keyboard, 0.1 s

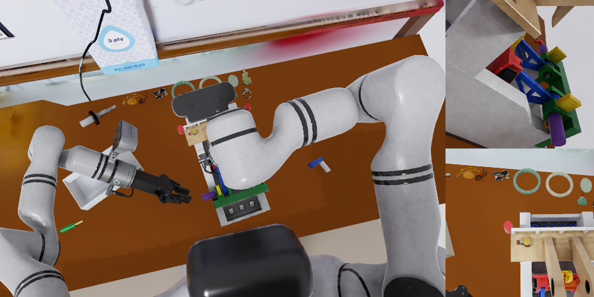R -5 706 170, -6 98 19, 95 0 33, 18. L -95 844 104, 83 50 -24, 23 -71 -67, 24. Camera 975, 0 97 25, 100 0 0

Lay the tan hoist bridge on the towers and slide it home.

R> z15
